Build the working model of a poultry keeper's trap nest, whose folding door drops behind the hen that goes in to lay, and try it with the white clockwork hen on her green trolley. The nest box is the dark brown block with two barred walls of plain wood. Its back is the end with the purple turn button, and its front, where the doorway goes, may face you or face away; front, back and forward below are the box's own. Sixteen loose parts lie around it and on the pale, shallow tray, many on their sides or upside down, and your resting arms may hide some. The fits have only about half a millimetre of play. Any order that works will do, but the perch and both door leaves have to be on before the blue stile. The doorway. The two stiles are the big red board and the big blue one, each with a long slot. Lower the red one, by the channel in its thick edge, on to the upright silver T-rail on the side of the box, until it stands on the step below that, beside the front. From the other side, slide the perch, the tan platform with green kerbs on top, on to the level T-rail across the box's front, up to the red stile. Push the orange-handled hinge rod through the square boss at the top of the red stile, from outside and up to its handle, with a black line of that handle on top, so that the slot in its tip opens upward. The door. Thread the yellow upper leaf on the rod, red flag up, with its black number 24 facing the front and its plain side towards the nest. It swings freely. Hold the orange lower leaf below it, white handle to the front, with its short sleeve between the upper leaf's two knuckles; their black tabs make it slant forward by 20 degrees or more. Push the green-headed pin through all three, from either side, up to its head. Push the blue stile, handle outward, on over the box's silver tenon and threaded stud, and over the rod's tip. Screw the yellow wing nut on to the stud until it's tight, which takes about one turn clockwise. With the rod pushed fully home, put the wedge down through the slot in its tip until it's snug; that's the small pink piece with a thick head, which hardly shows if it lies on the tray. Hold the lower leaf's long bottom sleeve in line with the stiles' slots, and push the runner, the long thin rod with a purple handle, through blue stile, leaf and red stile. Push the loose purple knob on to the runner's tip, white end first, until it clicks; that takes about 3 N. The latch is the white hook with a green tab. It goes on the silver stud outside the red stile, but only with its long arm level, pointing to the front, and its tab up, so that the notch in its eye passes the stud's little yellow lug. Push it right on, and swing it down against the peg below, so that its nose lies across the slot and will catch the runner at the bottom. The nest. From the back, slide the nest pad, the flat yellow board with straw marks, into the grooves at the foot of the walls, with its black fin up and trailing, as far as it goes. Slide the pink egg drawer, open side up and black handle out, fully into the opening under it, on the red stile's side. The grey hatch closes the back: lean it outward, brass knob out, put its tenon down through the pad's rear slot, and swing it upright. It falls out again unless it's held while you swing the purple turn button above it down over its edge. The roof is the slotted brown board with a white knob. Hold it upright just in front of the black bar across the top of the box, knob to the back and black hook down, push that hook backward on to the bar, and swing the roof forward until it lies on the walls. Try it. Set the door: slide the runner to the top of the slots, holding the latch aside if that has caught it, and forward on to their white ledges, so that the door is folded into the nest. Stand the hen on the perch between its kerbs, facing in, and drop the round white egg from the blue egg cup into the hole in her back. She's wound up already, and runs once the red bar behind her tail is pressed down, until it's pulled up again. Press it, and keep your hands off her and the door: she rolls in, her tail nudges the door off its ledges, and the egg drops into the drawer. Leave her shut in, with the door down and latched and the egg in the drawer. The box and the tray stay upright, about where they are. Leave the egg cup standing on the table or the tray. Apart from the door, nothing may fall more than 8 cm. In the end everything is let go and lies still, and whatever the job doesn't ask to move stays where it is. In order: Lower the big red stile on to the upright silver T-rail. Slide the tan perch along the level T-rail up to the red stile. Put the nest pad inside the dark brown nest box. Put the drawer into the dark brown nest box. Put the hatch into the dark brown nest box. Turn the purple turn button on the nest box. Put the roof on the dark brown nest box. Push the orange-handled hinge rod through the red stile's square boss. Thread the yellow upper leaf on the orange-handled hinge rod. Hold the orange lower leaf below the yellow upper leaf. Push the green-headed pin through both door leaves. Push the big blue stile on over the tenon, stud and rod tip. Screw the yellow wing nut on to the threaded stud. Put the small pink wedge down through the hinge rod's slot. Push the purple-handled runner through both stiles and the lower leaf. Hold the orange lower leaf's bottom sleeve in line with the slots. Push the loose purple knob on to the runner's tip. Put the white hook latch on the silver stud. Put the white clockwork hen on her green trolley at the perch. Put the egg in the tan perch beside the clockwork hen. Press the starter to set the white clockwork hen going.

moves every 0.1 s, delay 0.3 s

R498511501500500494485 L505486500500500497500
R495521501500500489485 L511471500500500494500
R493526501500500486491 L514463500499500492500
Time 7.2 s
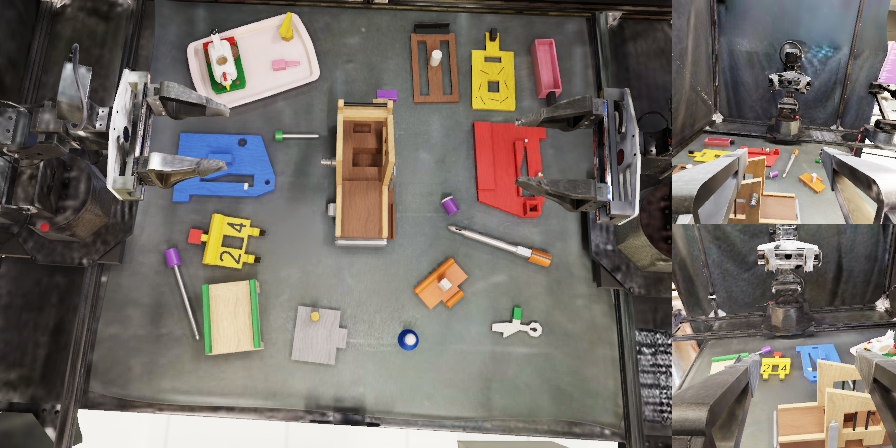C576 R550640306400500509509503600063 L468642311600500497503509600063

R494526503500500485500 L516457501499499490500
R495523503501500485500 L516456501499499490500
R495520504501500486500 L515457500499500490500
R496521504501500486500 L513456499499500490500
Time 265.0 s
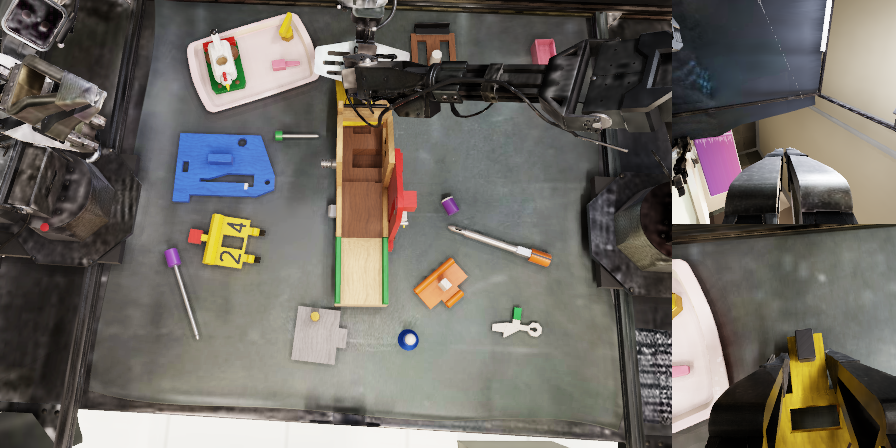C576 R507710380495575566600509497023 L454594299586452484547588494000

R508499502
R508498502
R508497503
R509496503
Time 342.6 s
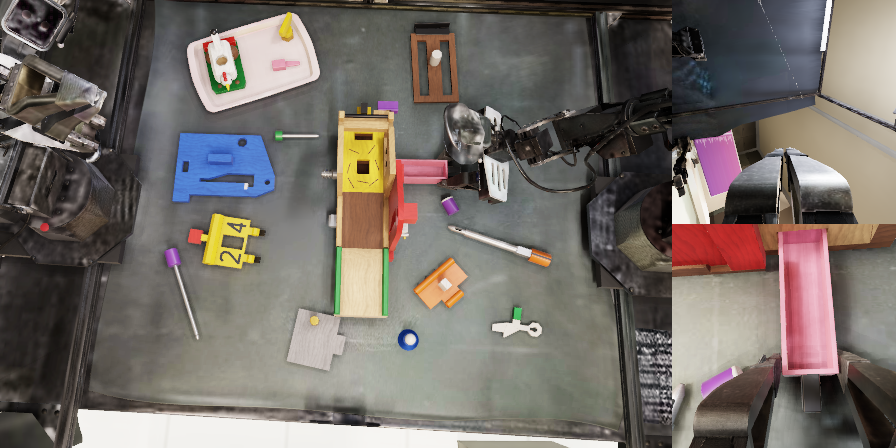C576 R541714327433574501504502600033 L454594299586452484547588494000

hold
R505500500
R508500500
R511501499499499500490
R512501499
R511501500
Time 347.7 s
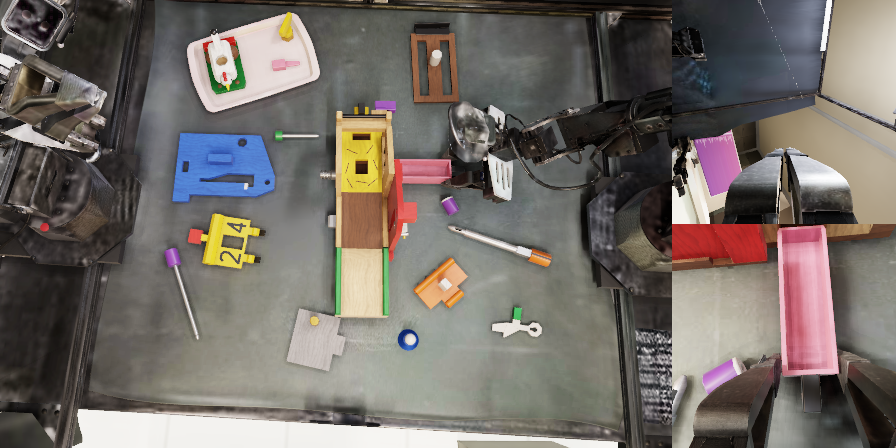C576 R543714326433574500504503600033 L454594299586452484547588494000

R505499499499499499490
R503499500
R499498502
R497498503
R495498503
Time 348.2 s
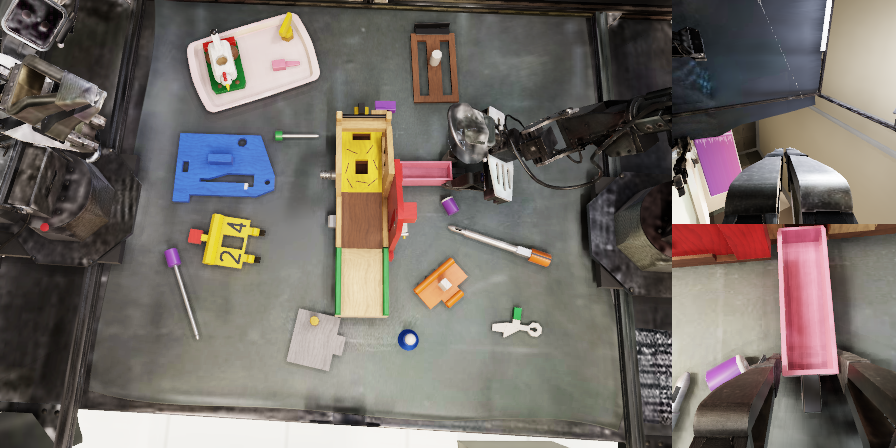C576 R544714325434575498502504600033 L454594299586452484547588494000

R497499502
hold
hold
hold
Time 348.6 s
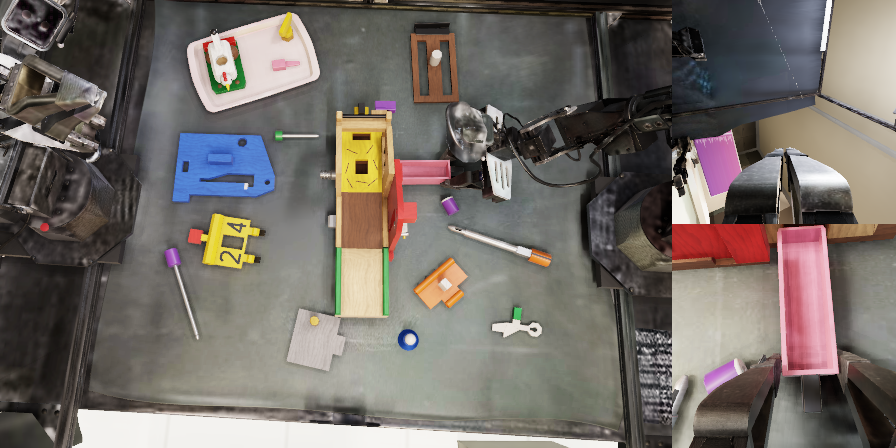C576 R543714326433575499502503600033 L454594299586452484547588494000

R498501499
R497501500
R496500500
R496500500
R495499500
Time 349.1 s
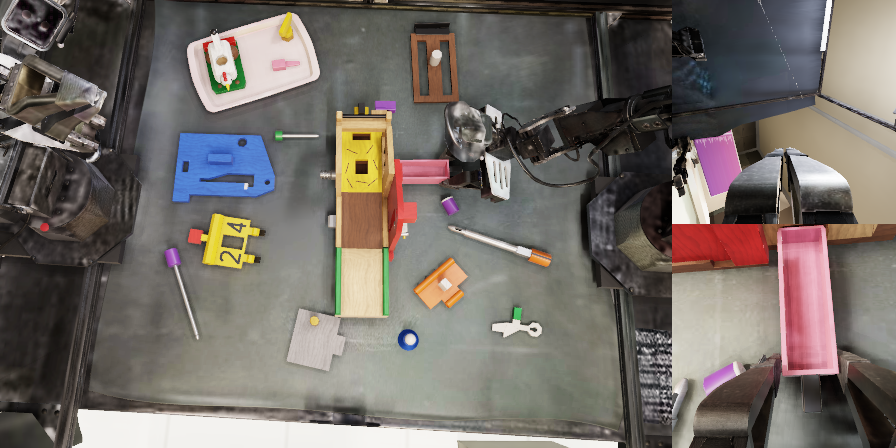C576 R542714326433575499503504600033 L454594299586452484547588494000

R495499499
R496500498
R500500500
hold
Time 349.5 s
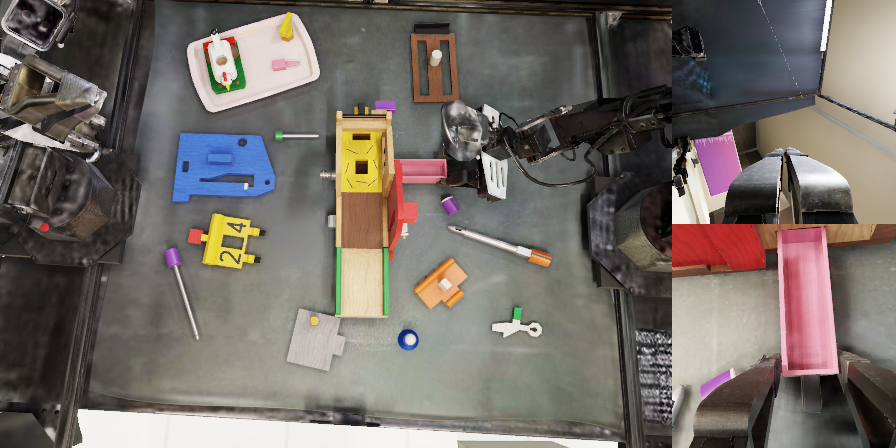C576 R541714327434575500504504600033 L454594299586452484547588494000

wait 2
R504499500
R508500501
R510499500
R511499500
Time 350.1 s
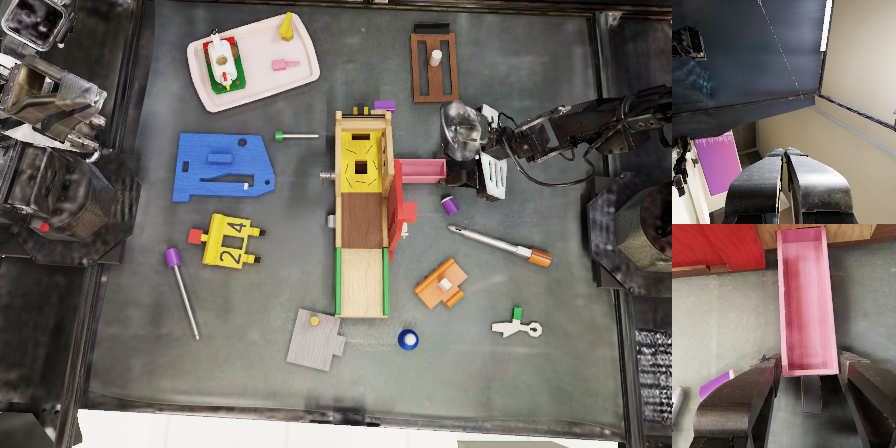C576 R541714327434575499503504600033 L454594299586452484547588494000

R507499501
R503500500
R500501500
R498501499
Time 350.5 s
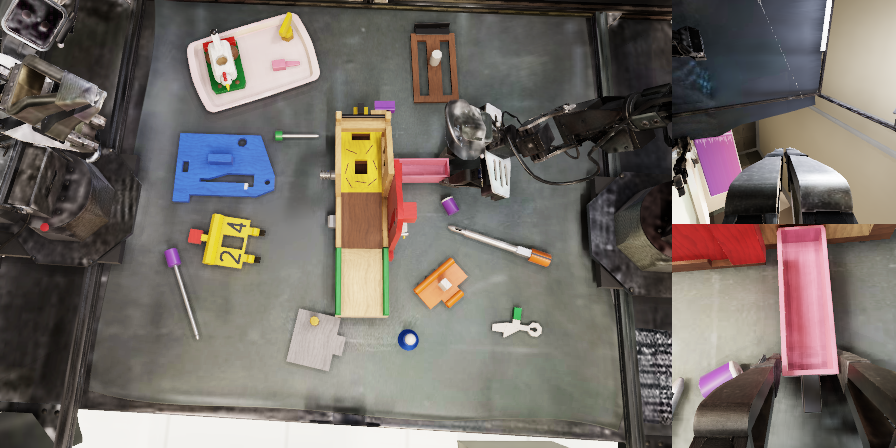C576 R543714327433574499502504600033 L454594299586452484547588494000

hold
hold
hold
hold
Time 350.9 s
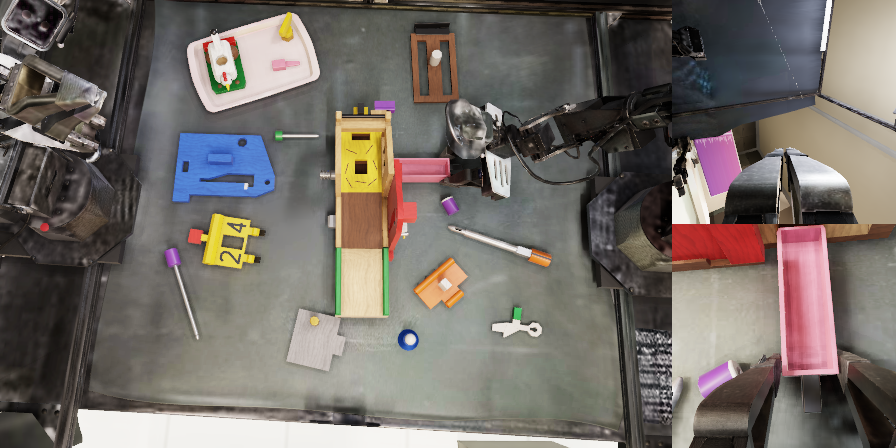C576 R543714327433574499503504600033 L454594299586452484547588494000

hold
hold
hold
R503500501499500499490
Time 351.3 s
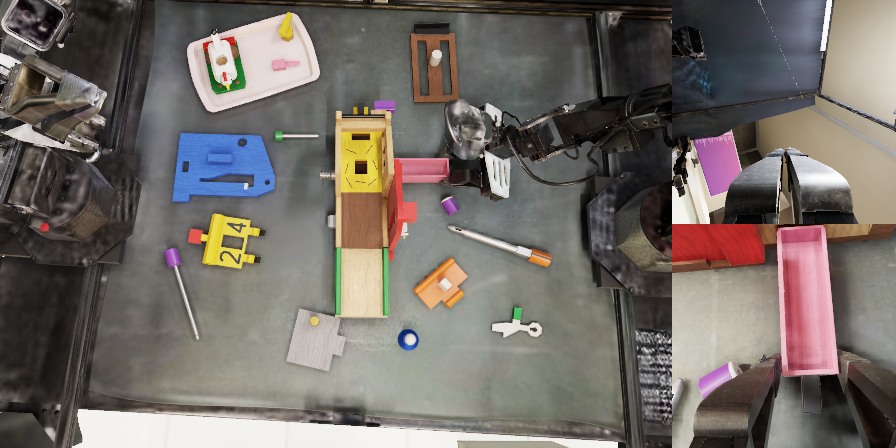C576 R542714327433575499503504600033 L454594299586452484547588494000

R507500502
R507500502
R503499503
R501499501
R498499501
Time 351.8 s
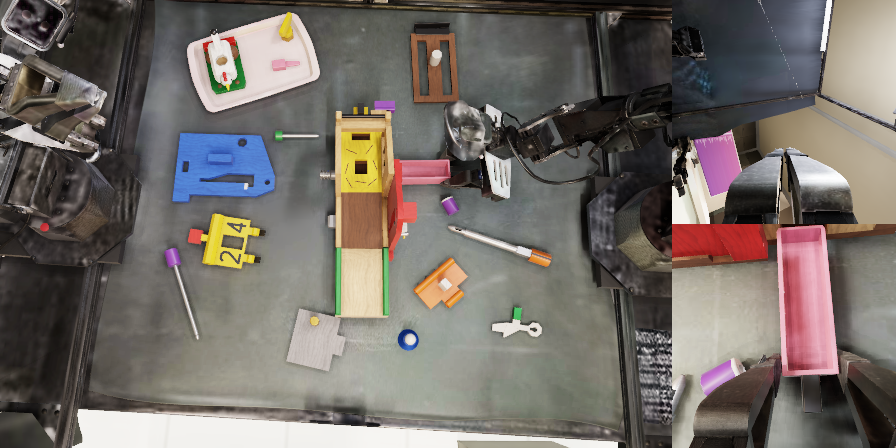C576 R543715327434575498502505600033 L454594299586452484547588494000

R497500500
R497500501
hold
hold
hold
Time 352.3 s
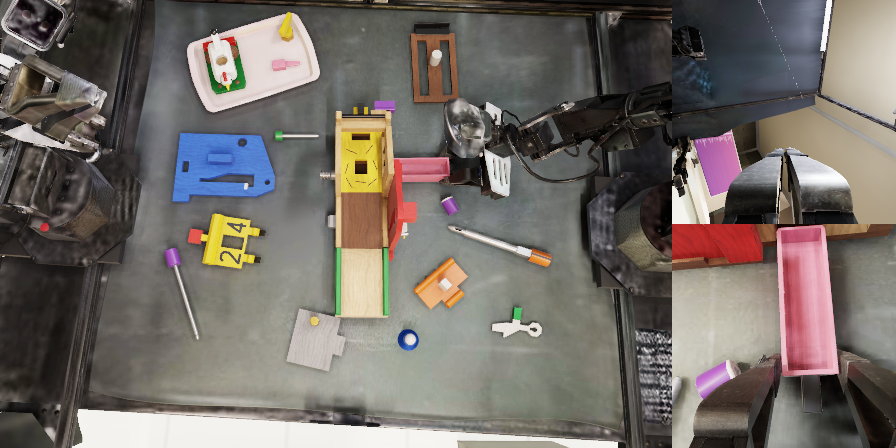C576 R542714327434575498503505600033 L454594299586452484547588494000

hold
R499500500500500499506
hold
R498500500
hold
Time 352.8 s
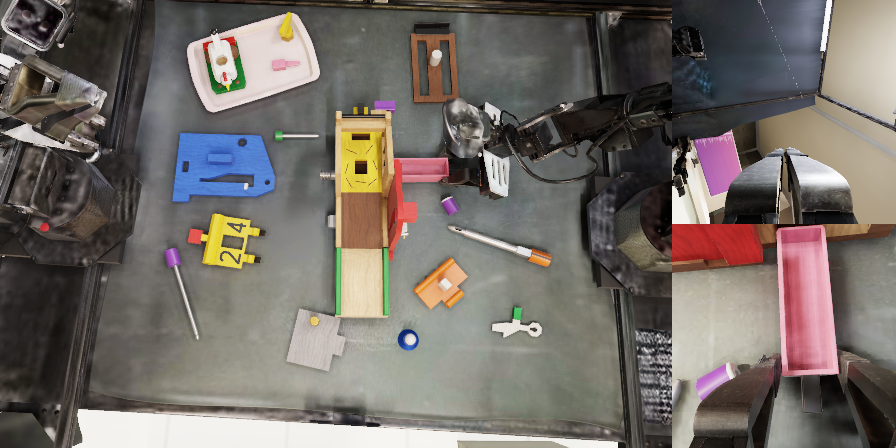C576 R542714328434575499503505600033 L454594299586452484547588494000

R498500499
R500500500
hold
hold
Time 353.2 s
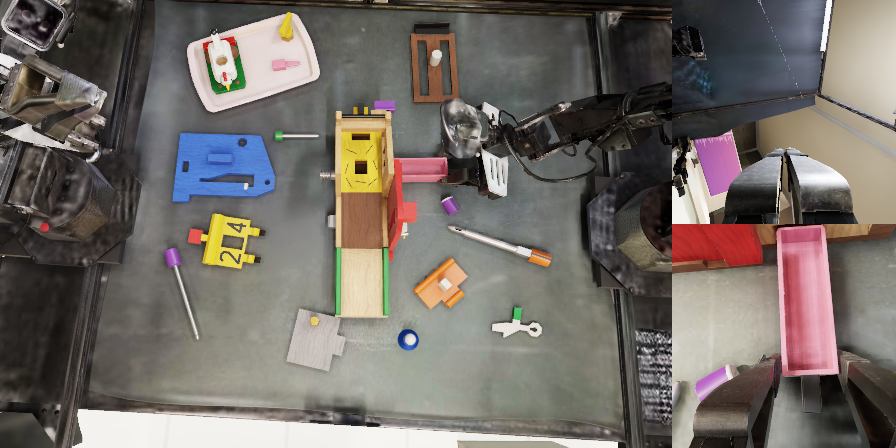C576 R542715327435576499503504600033 L454594299586452484547588494000

hold
R501499500500502500490
R502498499500503499490
R504498498500504498490
R505497498500504497490
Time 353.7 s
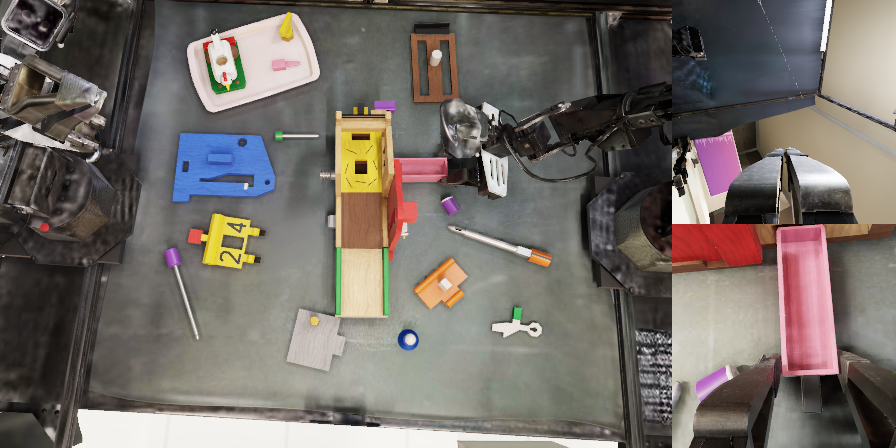C576 R542715327435576499503505600033 L454594299586452484547588494000

R506498498500504497490
R505498498500503497490
R504499496500502497490
R504498497501502497490
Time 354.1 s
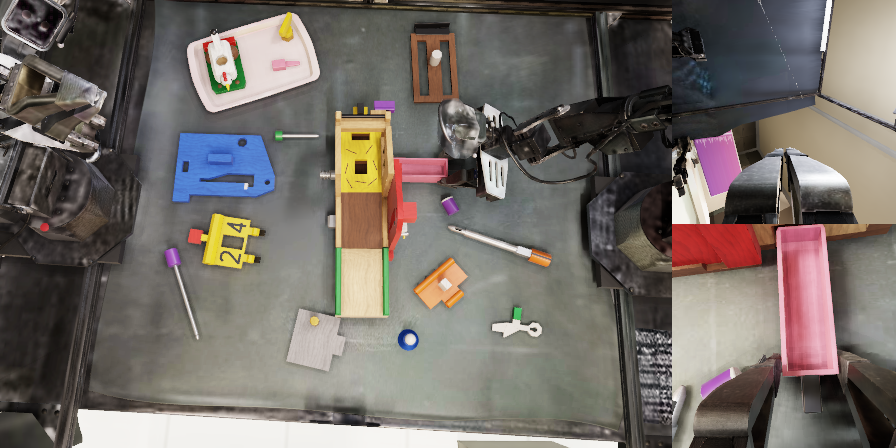C576 R542714327437578502508505600033 L454594299586452484547588494000

R502499498
hold
R499500500
hold
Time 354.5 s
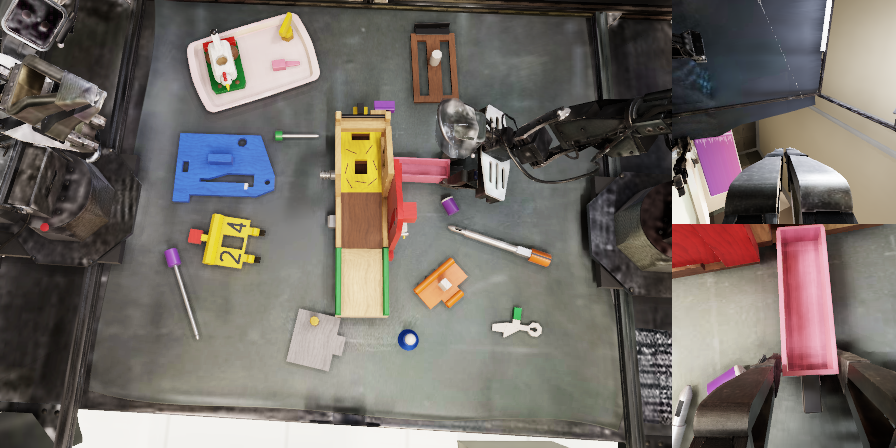C576 R543713326439579503512505599033 L454594299586452484547588494000

hold
hold
hold
hold
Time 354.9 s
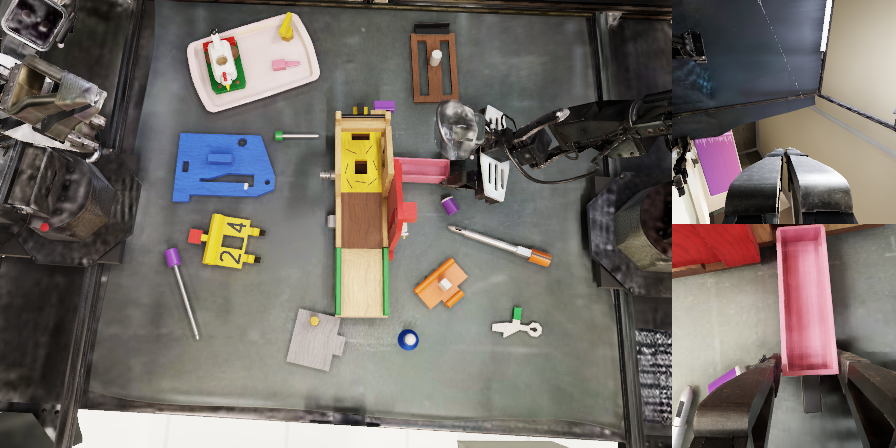C576 R543713326440580504511504599033 L454594299586452484547588494000

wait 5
R499501500
hold
R499501500
R499500499
R498501500
R498500499
R498499499
R499500499
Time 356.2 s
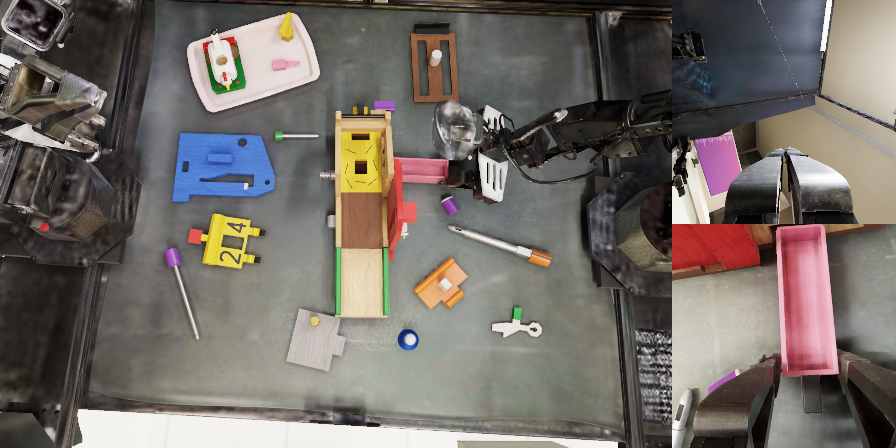C576 R542713326440580504511504599033 L454594299586452484547588494000

R499499498
R498499497
R499499496
R499499495
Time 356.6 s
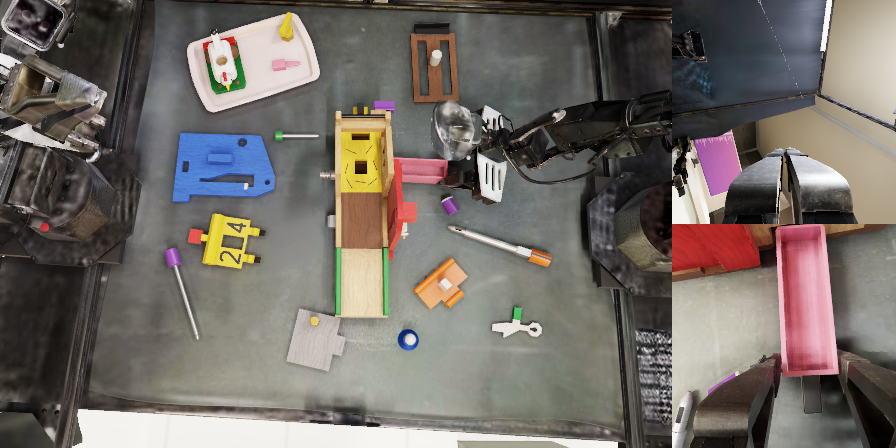C576 R542714326440580504512504599033 L454594299586452484547588494000

R499498496
R498497496
R498497496
R498497496
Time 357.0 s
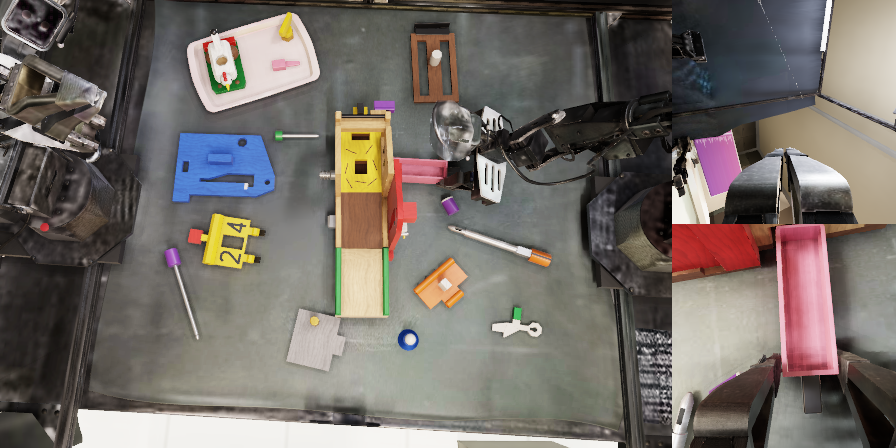C576 R542714326440580504513504599033 L454594299586452484547588494000

R497497497
R496497498
R496498498500498501490
R496498498500497502490
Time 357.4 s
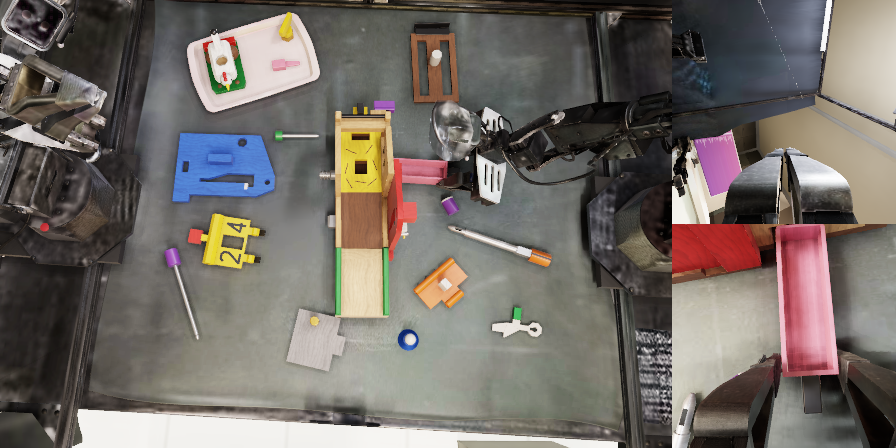C576 R542714326440580504513504599033 L454594299586452484547588494000

R495498499500497502490
R495499499
R495499501500498502490
R500500500500500500490
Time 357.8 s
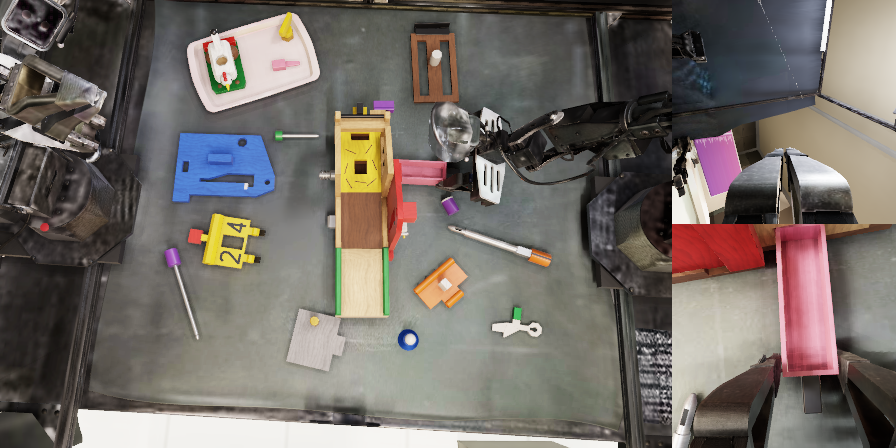C576 R541714325440580503511504599033 L454594299586452484547588494000

R500500500
hold
hold
hold
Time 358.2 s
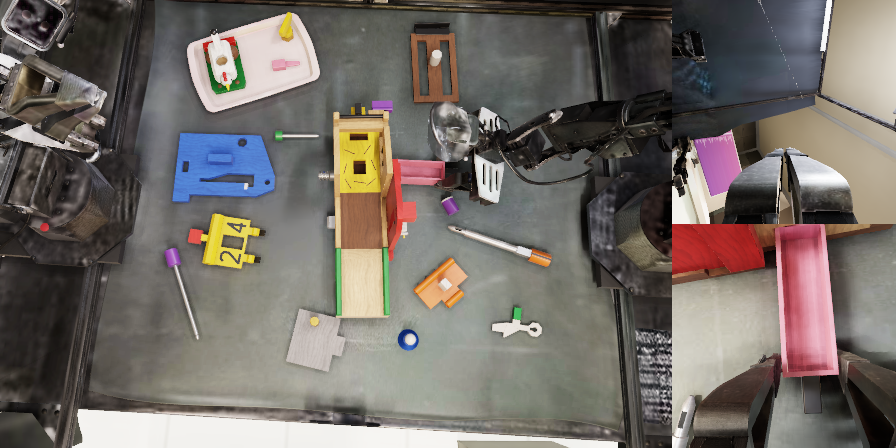C576 R541714326440580503511505599033 L454594299586452484547588494000

R499498500
hold
R499497500
R499497501
R499496501
R499495501
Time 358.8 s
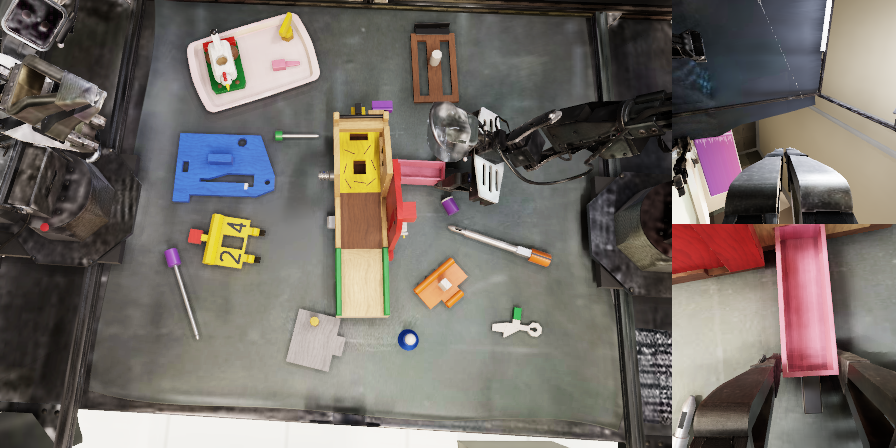C576 R541714326440580503511505599033 L454594299586452484547588494000

R499496501
R498495500
R497494500
R497494499501499502490
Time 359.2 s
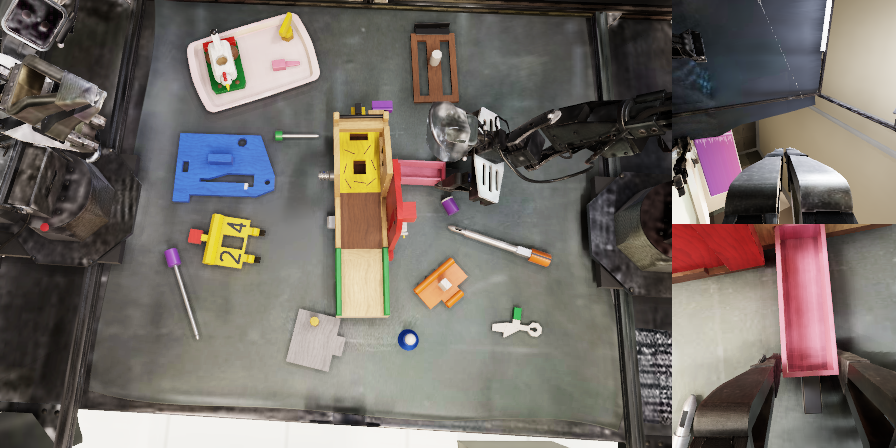C576 R541714326441580503511505599033 L454594299586452484547588494000

R497495499
R496495500
R496496499
R500500500500500500490
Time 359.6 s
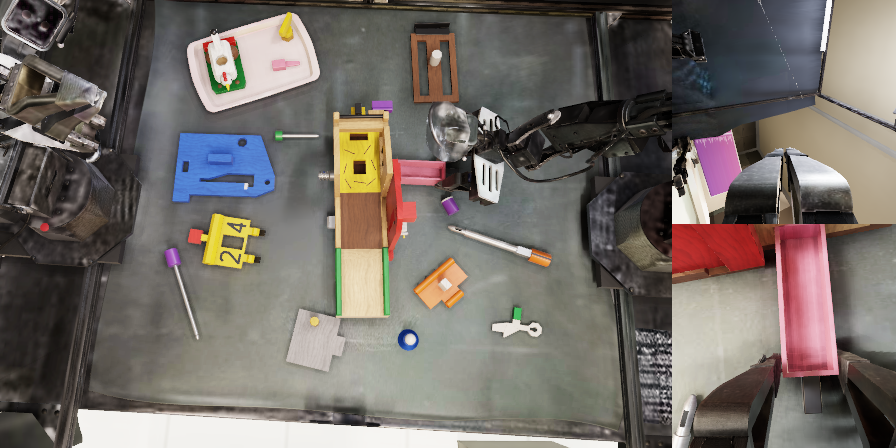C576 R541714326441580503511504599033 L454594299586452484547588494000

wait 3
R499500501500499501507
R500501501
R499501502499498501500
R500501502499497501500
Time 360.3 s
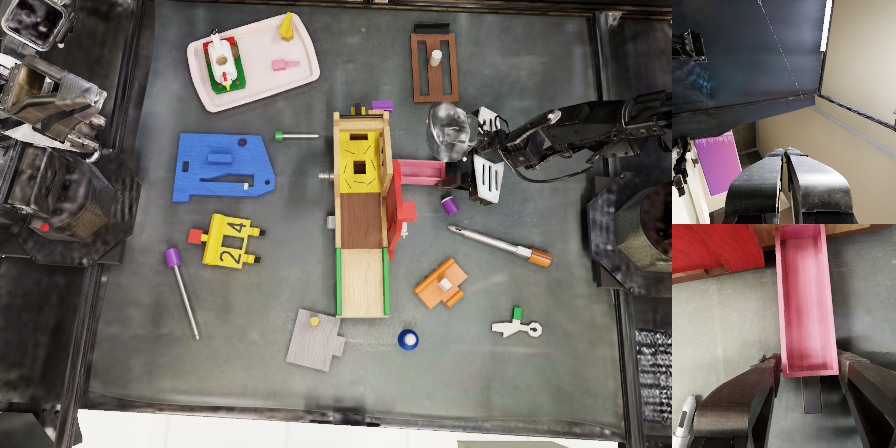C576 R541714326440580503511504599033 L454594299586452484547588494000

R499501503500497502500
R497500503500497502500
R497499503500497502500
R497499503500497502500
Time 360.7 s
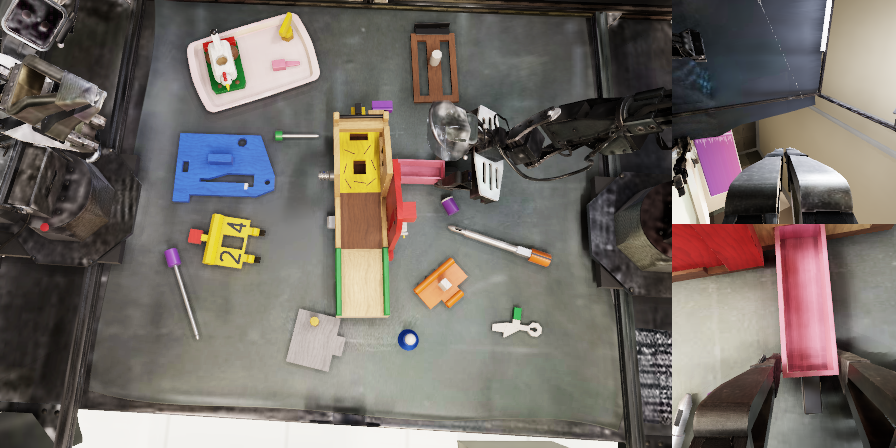C576 R541714326440580501508504600034 L454594299586452484547588494000

R500500500500500500500
R500500500500500500500
hold
hold
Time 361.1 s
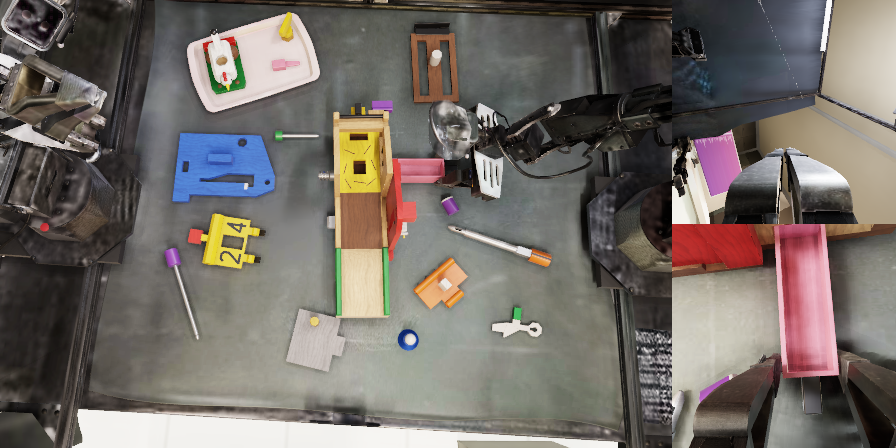C576 R541715327439579500505504600034 L454594299586452484547588494000

hold
R499499501
R498499502
R497499502500499501500
R496500502
R495499502499498501500
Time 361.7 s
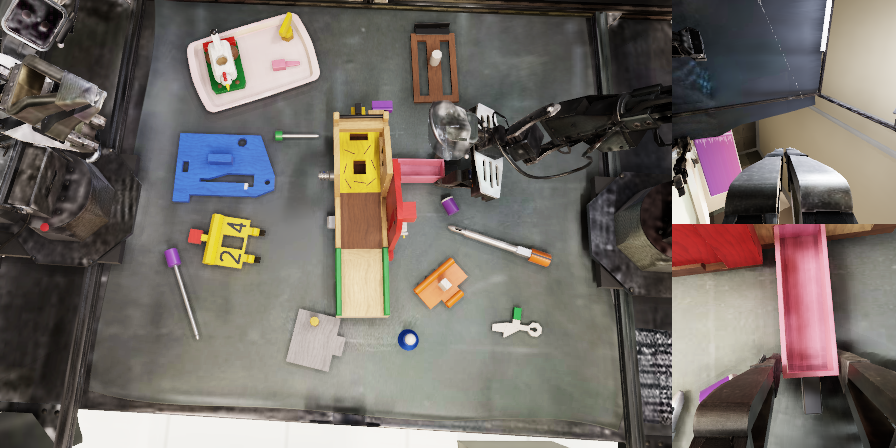C576 R541715327439579500505504600034 L454594299586452484547588494000

R494498501
R493498500
R493497500
R492497499
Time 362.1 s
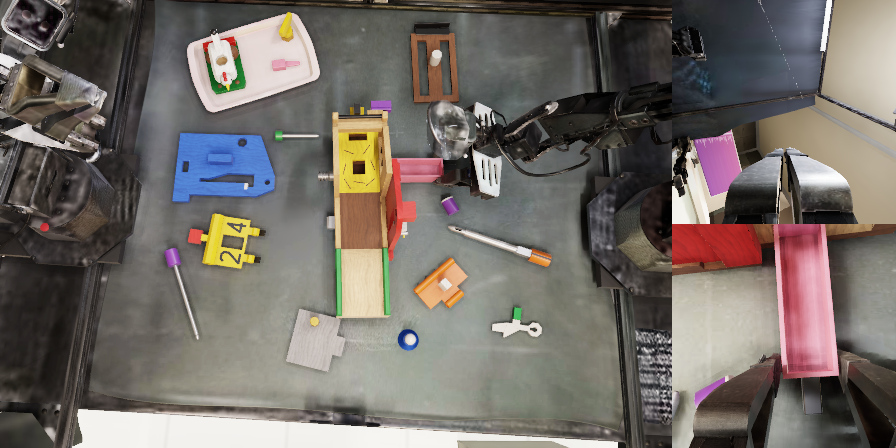C576 R540715328439579499503504600034 L454594299586452484547588494000

R491497499
R491498498
R491498498
R491498498
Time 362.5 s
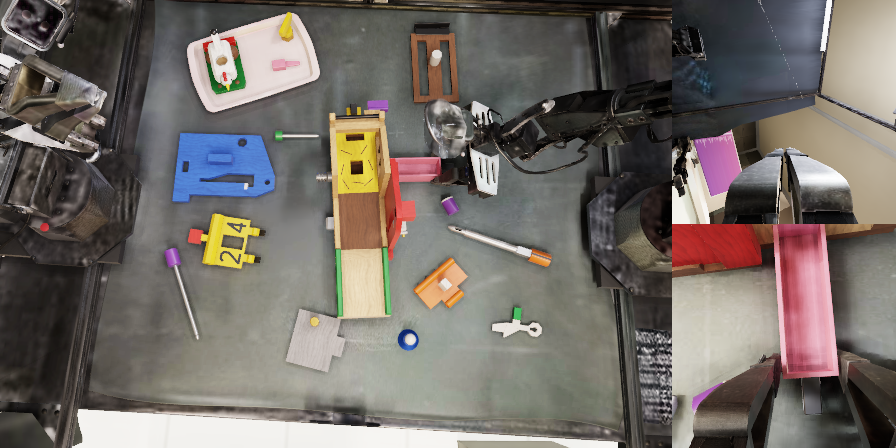C576 R539715328439579498503504600034 L454594299586452484547588494000

R491497498
R490497498
R491498498
R490497497
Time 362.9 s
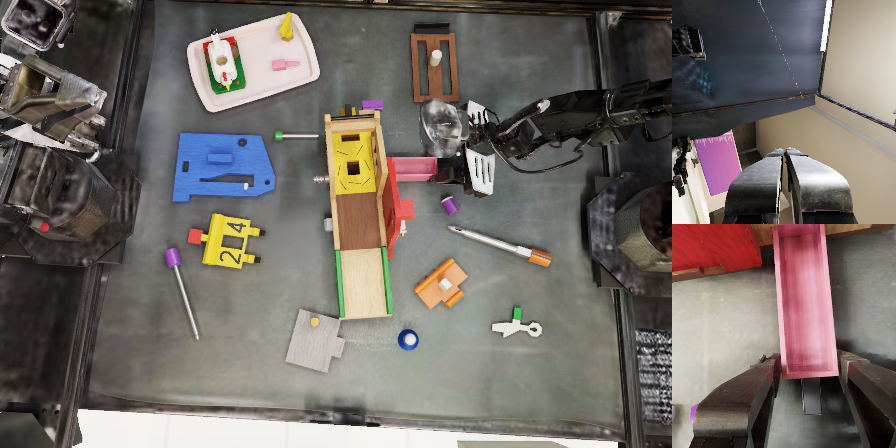C576 R537715328439579499503504600033 L454594299586452484547588494000

R490497497
R492497498
R494497498
R496498497
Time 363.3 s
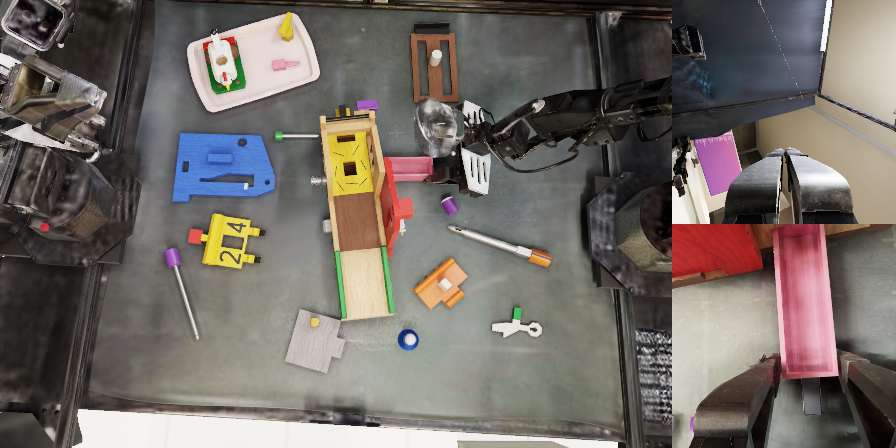C576 R535715328439579499503504600033 L454594299586452484547588494000

R495497497
R495497498
R495497497
R496497498
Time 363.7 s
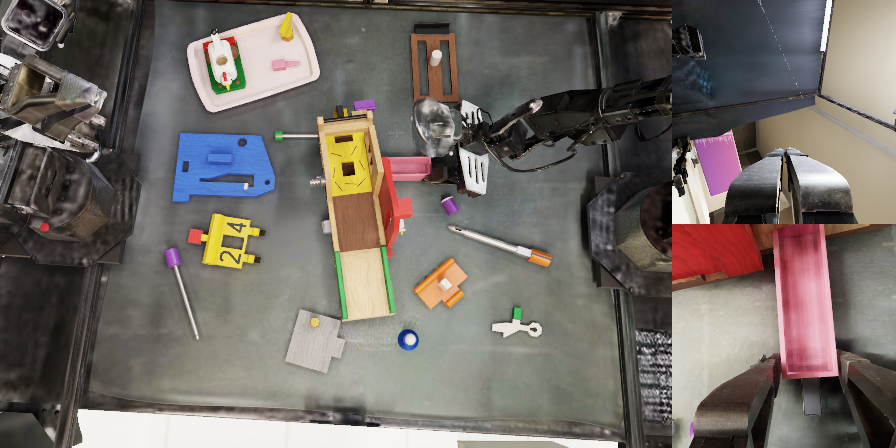C576 R535715328439579498503504600033 L454594299586452484547588494000

R496497498
R495497498
R496497497
R496497497
R496497498
R496498497
R496497497
R496497497
R496498498
R496498497
R496497498
R496497497
R496498497
R496497497
R496497497
R496498498
R496497497
R496497497
R506495500 L509509504505495502500
R515491503 L518520508511491506500
R522486505499499503500 L525528512515488509500
R525483507497499504500 L527533514517487511500
R523485511497499509500 L526535515517487511500
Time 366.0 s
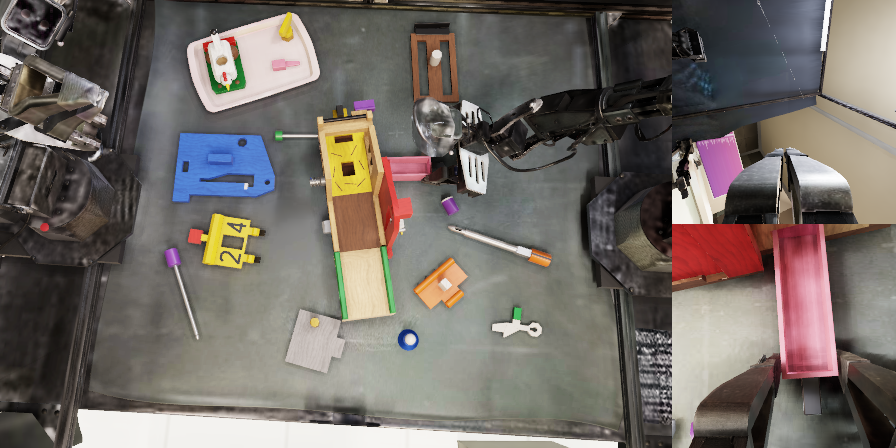C576 R536714328439579498502504600033 L456595300588455485546589500000

R521488513497499513500 L524535515517488511500
R518493519500503517500 L523535516517488512500
R514495525502506519500 L521536517517489512500
R510500516500506512500 L519537518517490513500
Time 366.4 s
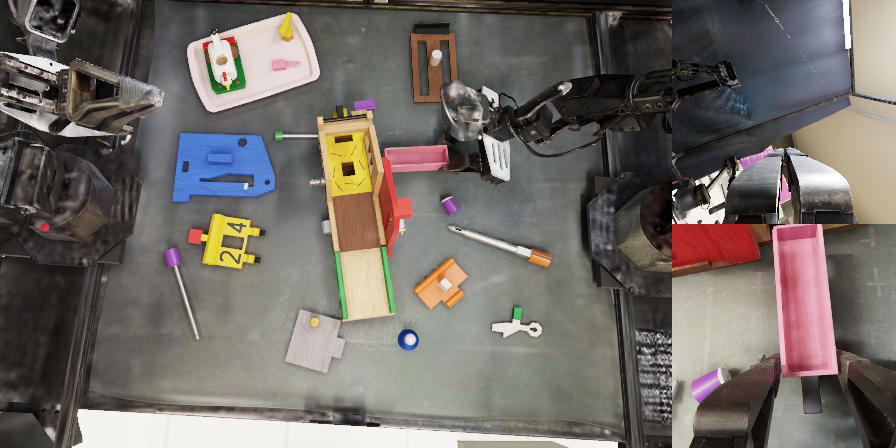C576 R543709332431572494498506600033 L464605305594468491533591525000

R506501507498505506500 L518537519516490513500
R504503498498502501500 L515537520517491513500
R504503497 L514538520517491513500
R504504497 L512538522517492514500
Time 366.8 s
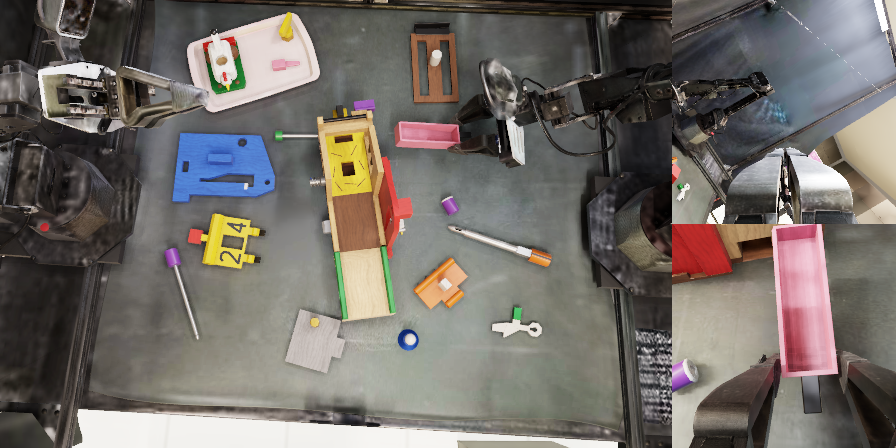C576 R545707340420560499501503600033 L471617311599484499515587546000

R504504496 L510538522517493514500
R504503496 L508539522517494514500
R504503496 L506539523517494515500
R504503496 L505539523517495516500
